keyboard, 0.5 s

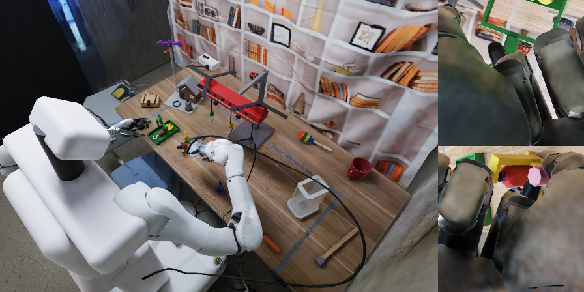R -87 1052 769, 23 69 69, 95 -1 -32, 11, tips -38 -151 239, -39 -170 239, -18 -139 143, 9 -133 147, 29 -139 138. L -376 1082 910, 86 49 -13, 27 -22 94, 37, tips -15 151 233, -15 196 232, 1 151 133, 23 148 131, 42 154 122. Camera 1185, 0 80 60, 100 0 0

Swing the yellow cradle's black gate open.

R> d55 r24 s35 x11 L> d19 f3 s35 i7 e6 j9 z3
